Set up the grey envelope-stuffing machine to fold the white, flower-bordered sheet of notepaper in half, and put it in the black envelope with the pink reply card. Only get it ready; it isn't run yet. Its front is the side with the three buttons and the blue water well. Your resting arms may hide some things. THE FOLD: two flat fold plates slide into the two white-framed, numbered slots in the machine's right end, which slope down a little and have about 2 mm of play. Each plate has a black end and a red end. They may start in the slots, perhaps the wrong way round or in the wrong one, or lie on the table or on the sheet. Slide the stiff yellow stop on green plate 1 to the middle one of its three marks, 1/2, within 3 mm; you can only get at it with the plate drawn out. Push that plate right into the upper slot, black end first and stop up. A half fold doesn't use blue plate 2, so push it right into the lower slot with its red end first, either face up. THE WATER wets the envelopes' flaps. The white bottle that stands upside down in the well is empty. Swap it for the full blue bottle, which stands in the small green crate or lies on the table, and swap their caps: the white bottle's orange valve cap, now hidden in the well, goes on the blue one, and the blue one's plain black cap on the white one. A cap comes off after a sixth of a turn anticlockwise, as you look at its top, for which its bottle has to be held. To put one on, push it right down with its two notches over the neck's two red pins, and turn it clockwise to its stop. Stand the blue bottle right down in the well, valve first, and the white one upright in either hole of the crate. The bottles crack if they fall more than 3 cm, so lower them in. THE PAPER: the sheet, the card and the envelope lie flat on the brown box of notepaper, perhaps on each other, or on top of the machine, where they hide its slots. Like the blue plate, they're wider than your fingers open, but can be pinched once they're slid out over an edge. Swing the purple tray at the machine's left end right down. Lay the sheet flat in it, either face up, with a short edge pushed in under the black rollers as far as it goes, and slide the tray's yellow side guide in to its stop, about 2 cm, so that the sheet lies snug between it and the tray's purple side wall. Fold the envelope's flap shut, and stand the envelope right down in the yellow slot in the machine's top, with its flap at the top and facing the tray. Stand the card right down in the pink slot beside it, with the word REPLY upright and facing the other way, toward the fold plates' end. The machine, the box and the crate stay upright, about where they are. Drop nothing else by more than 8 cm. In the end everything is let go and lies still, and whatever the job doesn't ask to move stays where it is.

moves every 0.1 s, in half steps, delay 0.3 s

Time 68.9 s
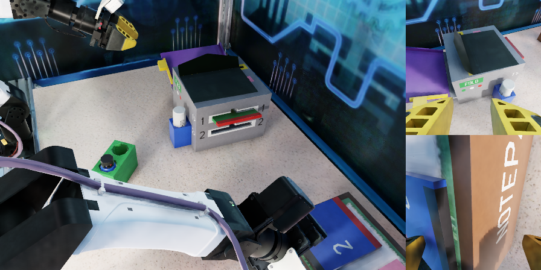C542 R545644328560576526431565469091 L462600446591542504504500400033

R441522477495498516500
R453522483495498516500
R463522487496498515500
R467522489495498514500
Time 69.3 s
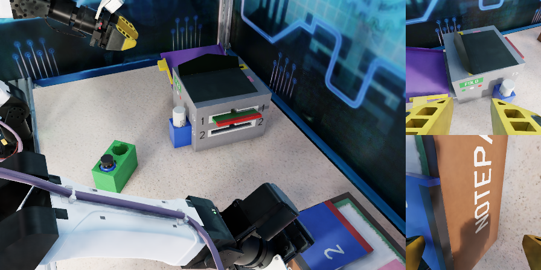C542 R540644325559576525430565469091 L462600446591542504504500400033

R467522489496498515500
R466524488496498515500
R467522489495498514500
R472522488495498514500
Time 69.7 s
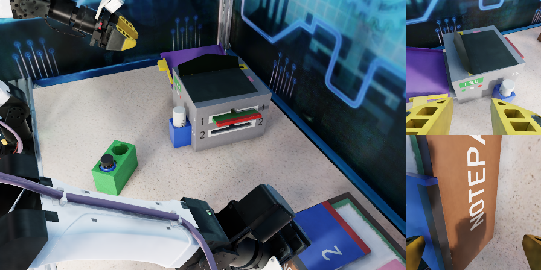C542 R539644325559576525430565469091 L462600446591542504504500400033

R477520492495500514500
R480522493494500512500
R482520493495500511500
R484520495495500511500
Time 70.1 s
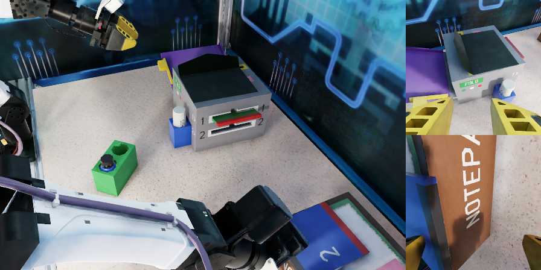C542 R538644324559577525430564469091 L462600446591542504504500400033

R484520495495500511500
R484520495495500511500
R484520495495500511500
R486520495495500511500
R486520495495500511500
R486520495495500511500
R486520495496500508500
R488518497496500508500
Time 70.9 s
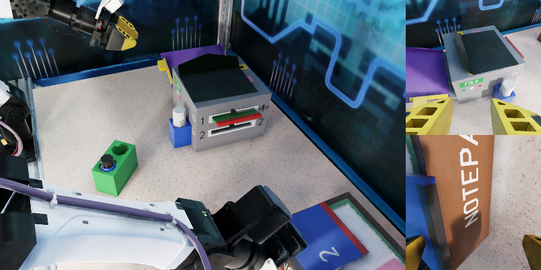C542 R537644324558577525429563469091 L462600446591542504504500400033

R488520497496500508500
R489520495498500507500
R489520495498500507500
R489520495496500508500
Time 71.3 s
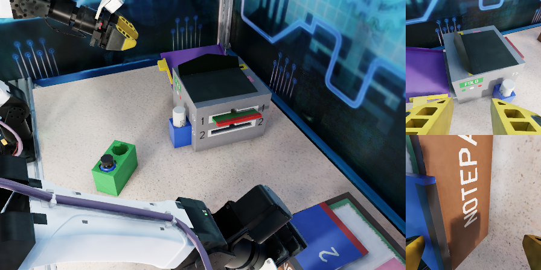C542 R537644324558578525429563468091 L462600446591542504504500400033

R489520495496500508500
R492504496498500507500
R495490496498500507500
R497476500498500507500
R502462503
R506466505
R513468508502500493500
R539466519505500489500
